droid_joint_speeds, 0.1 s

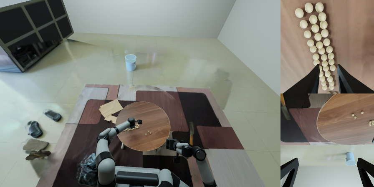R joints 49 77 111 -141 19 -68 -90, 278 -256 335, 57 -2 -82, 1 100 -2, 89. L joints -51 19 -62 -76 -12 53 -61, 522 92 61, 6 -1 -100, -98 -19 -5, 27. Camera -82 5 1218, 69 1 -72, 6 -100 4

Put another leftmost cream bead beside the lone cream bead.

[0.00, 0.00, 0.00, 0.00, 0.00, 0.00, 0.00, 0.01, 0.02, 0.20, 0.14, 0.06, 0.08, 0.10, -0.03, 0.69]
